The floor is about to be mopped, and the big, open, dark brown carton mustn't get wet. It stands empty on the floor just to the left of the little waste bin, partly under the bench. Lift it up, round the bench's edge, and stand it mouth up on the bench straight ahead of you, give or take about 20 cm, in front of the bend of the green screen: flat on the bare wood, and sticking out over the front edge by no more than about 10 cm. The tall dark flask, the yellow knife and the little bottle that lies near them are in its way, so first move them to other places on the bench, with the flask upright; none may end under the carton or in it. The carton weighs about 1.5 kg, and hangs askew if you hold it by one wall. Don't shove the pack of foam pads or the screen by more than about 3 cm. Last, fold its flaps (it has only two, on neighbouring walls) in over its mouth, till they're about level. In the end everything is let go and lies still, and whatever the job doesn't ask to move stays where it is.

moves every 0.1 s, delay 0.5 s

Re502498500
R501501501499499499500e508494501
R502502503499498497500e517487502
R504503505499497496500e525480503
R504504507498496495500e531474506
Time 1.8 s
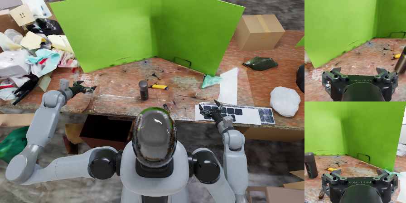C558 R576743397475528593596500526102e594748242 L391741430535556576591501458101e359703283

R504505509497496494500e536468510
R502505512497495494500e540461514
R500505514496494494500e542456520
R497506517496494493500e542452527
R493506520497493493500e540448535
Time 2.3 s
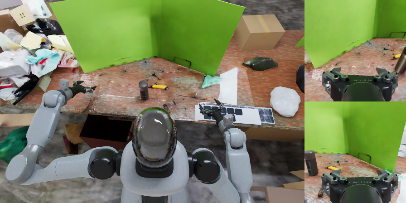C558 R576743399472530591595496531102e603740244 L391741430535556576591501458101e359703283

R487507522496492494500e537446543
R482508525495492495500e532446551
R474509528496491495500e526448559
R467512529496491496500e518451566
R460515528496491497500e510455571
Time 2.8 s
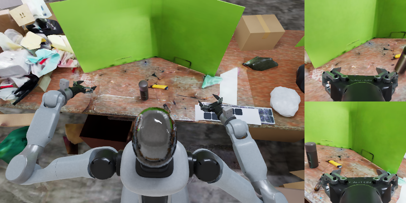C558 R574744407466538586590487541102e622719257 L391741430535556576591501458101e359703283

R453518527496491497500e502460574
R446521524495491499500e494467576
R442523521495492500500e486474575
R439525517496492500500e480481573
R435525512496492501500e474487570
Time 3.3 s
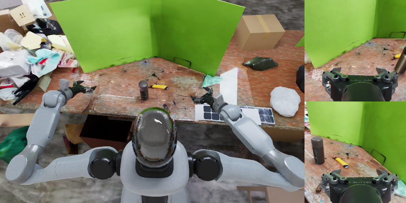C558 R559748422456546577582484556102e633694287 L391741430535556576591501458101e359703283

R435525508496493502500e470493564
R437525504496494502500e468498558
R441524500496495502500e468502550
R445521497496496502500e469504543
R452518495496496502500e472506535
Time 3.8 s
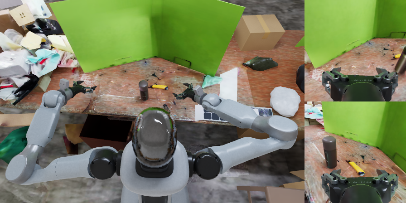C558 R527759431445551566572490568102e626681324 L391741430535556576591501458101e359703283

R461515494497497502500e477506526
R473511496498498502500e483505518
R484507497e489503511
R495503500e496501504
hold
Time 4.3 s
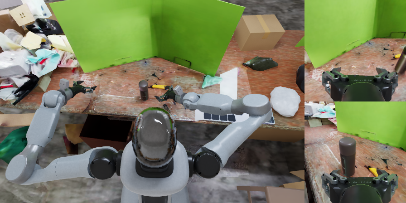C558 R497769431437553557566497575102e612680348 L391741430535556576591501458101e359703283

hold
hold
hold
hold
hold
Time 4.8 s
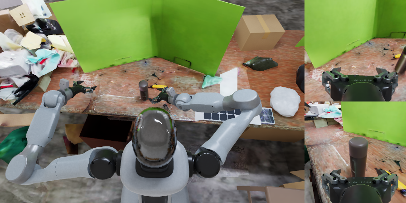C558 R490772429435553555565500576102e605682356 L391741430535556576591501458101e359703283

R489504509
R478508518
R480506516
R482506518
R477509521
R480506516
R482506517
R479508521
R480506516
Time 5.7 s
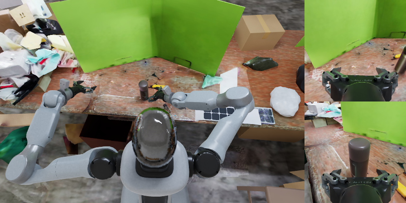C558 R483776436436553555565500576102e597684361 L391741430535556576591501458101e359703283

R493503508500500500460
R500501503500500500460
R500500500500500500460
R500499500500500500460
R499499500500500500460
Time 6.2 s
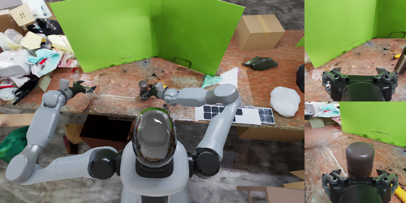C558 R471779444435553555565500576102e588688368 L391741430535556576591501458101e359703283

R499499500500500500460
R500499500500500500460
R500487499
R500474500
R498463502
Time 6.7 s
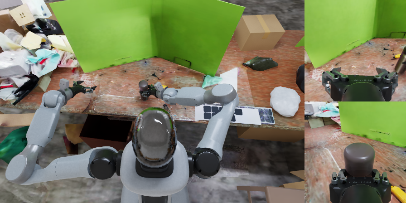C558 R471780445435553555565500576067e587689368 L391741430535556576591501458101e359703283

R496458504
R496472502
R497486502
R498494501
R499494501
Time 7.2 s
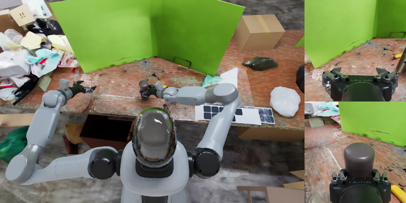C558 R472774444436555554565500576067e588686368 L391741430535556576591501458101e359703283

R499494501
R499494502
R499494502
R498494502
R498494502
R499494502
R499494502
R498494502
R498494502
R512494509501504500490
R526494516501507500490
R533494520501508501490
R521494514501505501490
R520493515501506501490
R526493517501507501490
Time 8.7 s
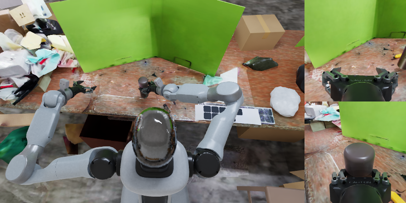C558 R473769445437554556566500575067e590682366 L391741430535556576591501458101e359703283

R533493521502508500490
R522493516502506500490
R520491515501506501490
R525491517501507501490
R533491522502509501490
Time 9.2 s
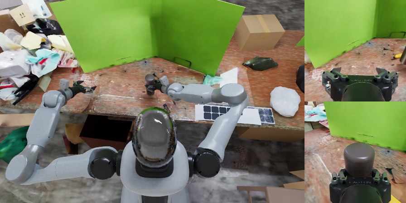C558 R487769452444554563575501566067e595683363 L391741430535556576591501458101e359703283

R522492516502506501490
R521493515502505501490
R526494517501507500490
R534494521501509500490
R522494515501505500490
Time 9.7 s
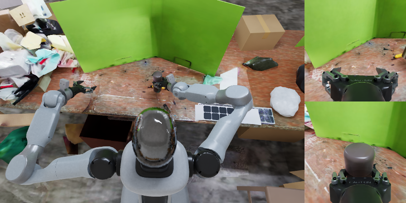C558 R501769460453554570583500556067e599683360 L391741430535556576591501458101e359703283

R522494515501505501490
R527494517501507501490
R534494520501509500490
R522493515502506500490
R521493515502506501490
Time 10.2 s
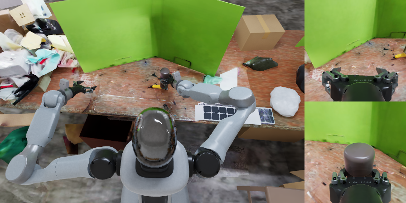C558 R514769467461554575589500546067e602683358 L391741430535556576591501458101e359703283

R526493517501507501490
R534492521501509500490
R523492516502506500490
R522493515502505501490
R527494518501507501490
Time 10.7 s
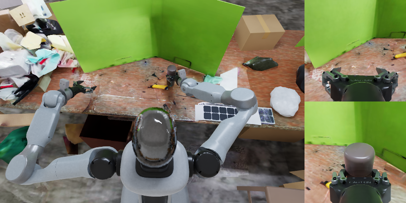C558 R526769473470554578593500536067e603684357 L391741430535556576591501458101e359703283

R535492522501509500490
R523492516502506500490
R521493515502505500490
R526494517501507501490
R533492521501509501490
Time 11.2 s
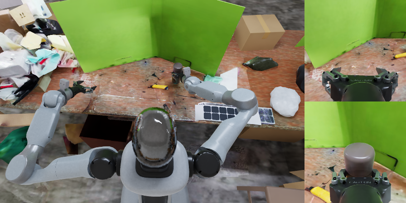C558 R541769481480554581597500524067e604685357 L391741430535556576591501458101e359703283

R522492516502506500490
R521493515502505500490
R526494518501507500490
R533493521501509500490
R521493515502505500490
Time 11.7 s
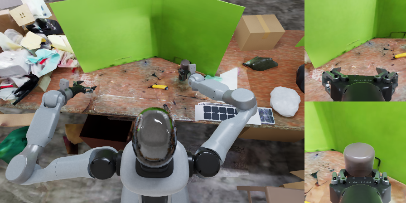C558 R555769489491554583599500511067e604686357 L391741430535556576591501458101e359703283

R511508509502503500490
R507523507
R506525505500501501490
R505515505
R503507505
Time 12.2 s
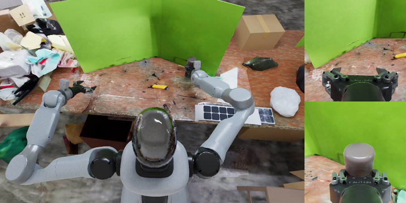C558 R568769495500554584600499500067e602689359 L391741430535556576591501458101e359703283

R499502504502500500535
R499500501501500500535
R499500500500500500531
R499499500500500500513
hold
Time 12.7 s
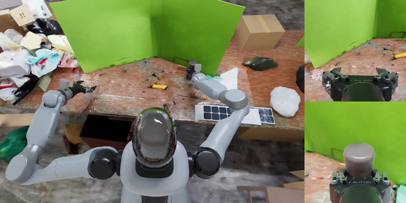C558 R570780497502554584600500498067e599694361 L391741430535556576591501458101e359703283

hold
hold
hold
R499488486
R499477471
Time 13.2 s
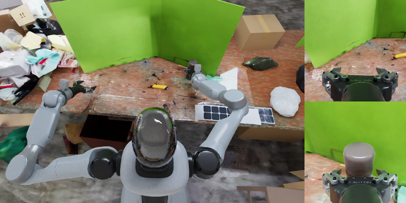C558 R570780498502553585600500498100e600694360 L391741430535556576591501458101e359703283

R497471464
R493473462
R492474462
R494473463
R494484478
R496495492
R499501498
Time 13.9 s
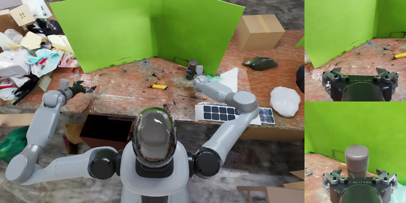C558 R571770484503553585600500497100e608688353 L391741430535556576591501458101e359703283

hold
hold
hold
R490504498498493498500
R479508496496485497500
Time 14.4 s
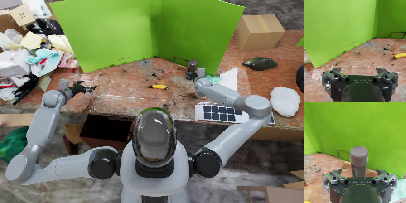C558 R569764475502553585600500498100e615683345 L391741430535556576591501458101e359703283

R477509496496483497494
R478508497497483497494
R477509496497483496493
R477509496496483496500
R477509497496483497494
R478508498496483497495
R479509497496483496494
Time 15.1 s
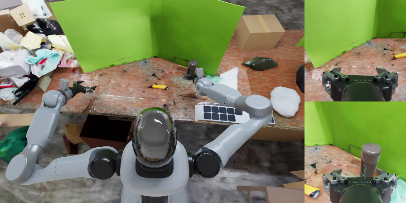C558 R559767473484558580597496522096e614681346 L391741430535556576591501458101e359703283

R478508498497483496500
R478509497497483496494
R478510497496483496495
R478511497496483497494
R479511497496483497500
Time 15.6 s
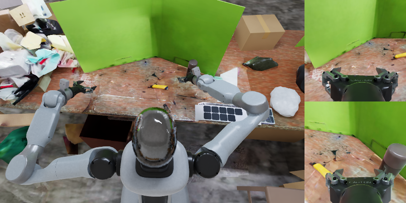C558 R546772470463565566584493553088e610680350 L391741430535556576591501458101e359703283

R480511497496483496494
R478510498497483496495
R477510499497483497494
R478511498496484496500
R481510499497485496494
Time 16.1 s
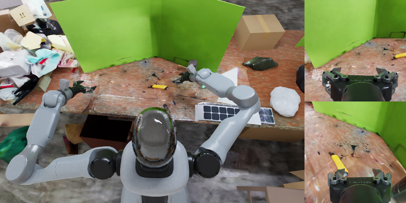C558 R533777466448572547562494578081e600680358 L391741430535556576591501458101e359703283

R484507500498487497495
R489507500498490498500
R494504501499495499500
R495504501500496499500
R494505499499494499500
